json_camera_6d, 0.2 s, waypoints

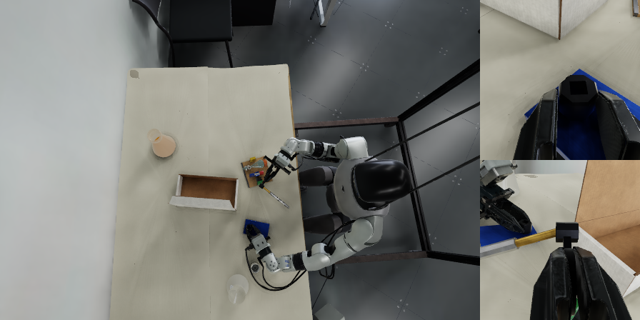R 107 75 1041, -60 79 -11, -80 -60 1, 6. L 42 284 1086, -46 -69 56, 87 -49 11, 24. Camera 1143, 0 -25 -97
{"right": {"position": [0.107, 0.075, 1.041], "rotation": [0.056, -0.091, -0.994, -0.797, -0.604, 0.011], "gripper": 0.006}, "left": {"position": [0.042, 0.284, 1.086], "rotation": [-0.192, -0.534, -0.823, 0.866, -0.487, 0.113], "gripper": 0.024}}

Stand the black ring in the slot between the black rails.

{"right": {"position": [0.109, 0.067, 1.046], "rotation": [-0.010, -0.144, -0.990, -0.697, -0.709, 0.110], "gripper": 0.000}, "left": {"position": [0.043, 0.280, 1.085], "rotation": [-0.178, -0.533, -0.827, 0.873, -0.473, 0.116], "gripper": 0.008}}
